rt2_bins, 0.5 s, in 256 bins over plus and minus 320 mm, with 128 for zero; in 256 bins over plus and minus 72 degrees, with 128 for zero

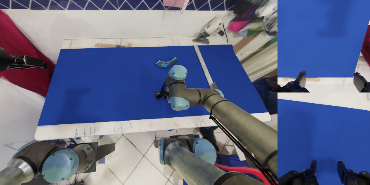R 335 -215 70, -1 0 -100, -11 99 0, 42. L 371 381 411, 46 0 -89, 1 100 0, 88. Camera 79 -1 763, 40 -7 -91, -8 -100 4

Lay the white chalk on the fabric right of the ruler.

0 73 157 113 128 128 132 132 128 128 128 128 128 128 0
